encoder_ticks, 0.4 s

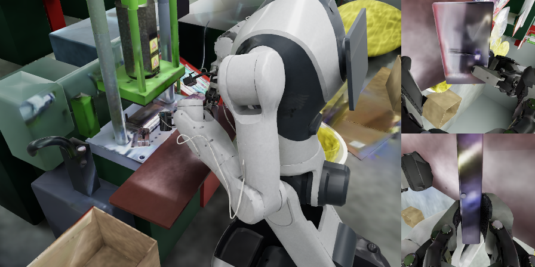R joints -6 -28 -15 -126 34 31 31, 268 -78 213, 1 56 -83, 20 -82 -54, 23. L joints 100 -75 -68 -128 15 43 -46, 283 -5 232, 36 -74 -57, 32 -48 82, 112. Camera -201 840 922, 38 -69 -62, -87 -48 1
1981,1730,1881,615,2429,2403,2400,23,3187,1193,1279,586,2217,2533,1524,112

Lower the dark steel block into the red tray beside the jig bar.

1987,1744,1876,609,2412,2398,2413,0,3187,1194,1279,588,2219,2535,1525,112
